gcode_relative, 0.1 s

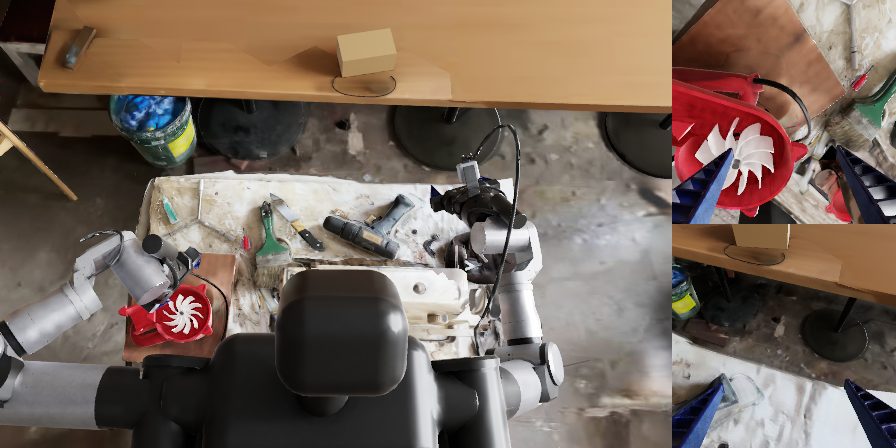R 530 -319 169, 77 22 -61, 29 -96 3, 103. L 262 318 217, 16 0 -99, 76 -64 13, 92. Camera -27 -11 1427, 33 -1 -94, 0 -100 1

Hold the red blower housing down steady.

T2 G91 G1 X-15.4 Y5.3 Z-1.0 A-0.2 B2.9 C3.5 S92.7
